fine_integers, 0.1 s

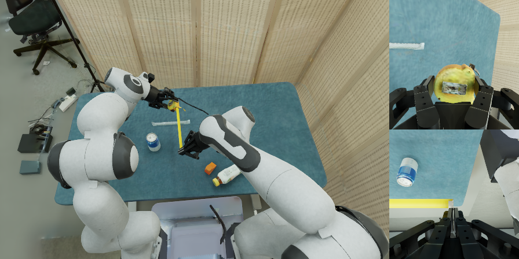R 305 48 308, -7 71 -70, -100 -8 2, 2. L 585 105 260, 7 -70 -71, 8 -70 71, 57. Camera -110 2 1204, 50 -1 -87, -2 -100 -1
30526,4756,30796,-18383,17038,7881,223,58499,10530,26027,23535,1339,450,5692

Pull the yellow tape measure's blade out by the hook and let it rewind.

36381,4943,30196,-18670,16760,7757,11,58477,10514,26028,23532,1328,454,1692
